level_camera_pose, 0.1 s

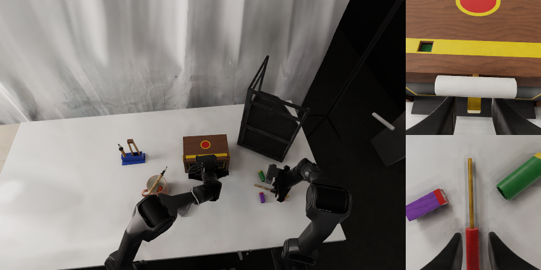R 295 1024 421, -30 95 6, 35 5 93, 26. L 5 978 497, -7 68 73, 100 0 9, 36. Camera 1057, -1 82 57, 100 1 0
R574756355470595506535505593026 L501744374493568573600500509036

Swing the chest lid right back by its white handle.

R573760355471595506536506593027 L501747375495569573600500507036
